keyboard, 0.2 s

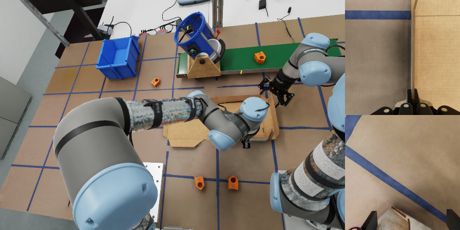R 287 833 419, -30 93 -23, 60 0 -80, 88. L 142 824 240, -1 100 0, 6 0 100, 4. Camera 859, -20 89 42, 98 22 0

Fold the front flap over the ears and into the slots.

R> s2 L> x4
